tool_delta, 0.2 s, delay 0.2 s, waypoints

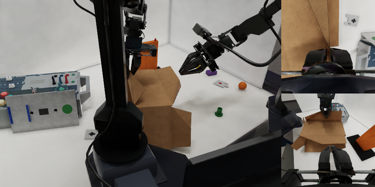R 153 417 760, -81 57 -11, -15 -1 99, 0. L -34 401 706, -12 99 -6, -98 -12 -15, 2. Camera 586, 0 56 83, 100 0 0

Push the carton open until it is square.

R463460533501499502500 L478502491500497501498
